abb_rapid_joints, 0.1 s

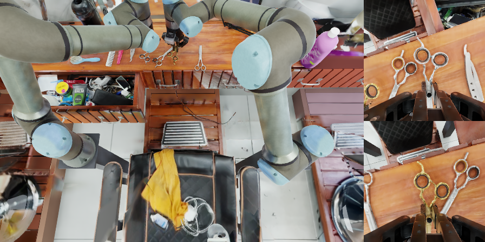R joints 124 -50 78 -118 -91 49, 523 40 44, 0 0 -100, 25 97 0, 14. L joints 48 -65 103 -128 -91 -22, 522 174 47, -1 0 -100, 33 94 0, 13. Camera -174 -4 950, 32 1 -95, 1 -100 -1
T_ROB_R: MoveAbsJ [124.0,-49.8,77.6,-117.9,-90.5,49.2], vmax, fine, tool0;
T_ROB_R: g_MoveTo 14.0;
T_ROB_L: MoveAbsJ [47.6,-65.1,103.0,-128.2,-90.7,-22.1], vmax, fine, tool0;
T_ROB_L: g_MoveTo 13.0;

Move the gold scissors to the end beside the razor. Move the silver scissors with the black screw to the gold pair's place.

T_ROB_R: MoveAbsJ [123.9,-50.3,77.1,-117.0,-90.5,49.2], vmax, fine, tool0;
T_ROB_R: g_MoveTo 0.2;
T_ROB_L: MoveAbsJ [47.6,-65.7,102.7,-127.3,-90.7,-22.1], vmax, fine, tool0;
T_ROB_L: g_MoveTo 0.3;
